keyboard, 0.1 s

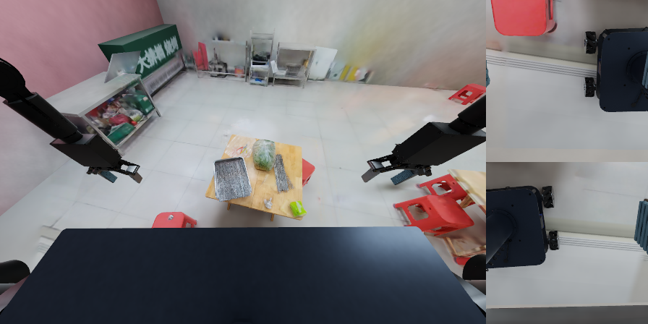R 435 382 221, -4 100 -1, 100 4 -7, 84. L -425 439 255, 0 100 -1, 100 0 -2, 84. Base. Camera 1035, 0 79 61, 100 0 0

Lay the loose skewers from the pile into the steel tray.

B 5 -3 0.5
